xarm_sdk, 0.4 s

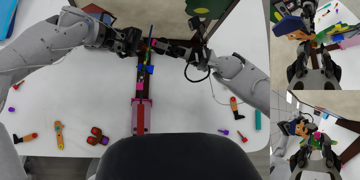R 489 -42 269, 31 95 1, 34 -10 -94, 31. L 473 13 270, -7 -85 -52, -91 27 -31, 31. Camera 193 31 1072, 17 0 -99, 1 -100 0
right.set_servo_cartesian([488.7, -42.2, 269.0, -89.3, -20.8, -18.6])
right.set_gripper_position(221)
left.set_servo_cartesian([472.6, 13.0, 270.0, -149.7, -52.7, -131.1])
left.set_gripper_position(220)

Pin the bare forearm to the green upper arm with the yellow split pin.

right.set_servo_cartesian([474.0, -95.3, 248.5, -94.2, -25.6, -16.1])
right.set_gripper_position(229)
left.set_servo_cartesian([452.7, 56.8, 266.5, -153.7, -53.4, -119.3])
left.set_gripper_position(256)
